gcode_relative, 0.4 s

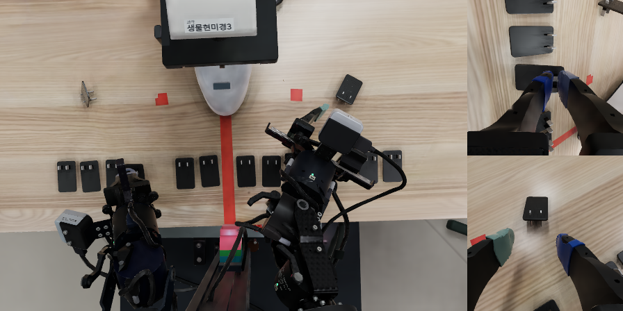R 246 -164 45, 72 -43 -55, -51 -86 0, 40. L 163 155 44, 59 29 -75, 78 1 62, 5. Camera 154 -29 714, 6 3 -100, -2 -100 -3

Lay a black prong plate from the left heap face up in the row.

T1 G91 G1 X26.8 Y-13.1 Z-19.4 A-0.1 B-0.1 C0.0 S40.6
T2 G91 G1 X0.5 Y-0.4 Z-1.8 A0.2 B0.2 C0.1 S18.6
